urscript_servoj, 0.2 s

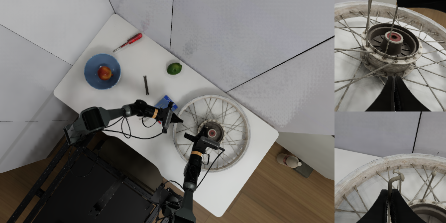R joints 15 91 -37 3 -24 -4, 412 -193 203, 86 25 -44, 28 -96 0, 2. L joints -33 121 -66 59 -44 -48, 372 -81 156, 31 -89 -35, -89 -40 21, 0. Camera 319 -30 1371, 4 3 -100, 60 -80 0
servoj([0.2541, 1.5910, -0.6523, 0.0513, -0.4210, -0.0618]) # right
rq_move(251) # right
servoj([-0.5828, 2.1204, -1.1529, 1.0260, -0.7615, -0.8412]) # left
rq_move(255) # left

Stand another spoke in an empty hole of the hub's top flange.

servoj([0.2548, 1.6010, -0.6459, 0.0534, -0.4358, -0.0598]) # right
rq_move(255) # right
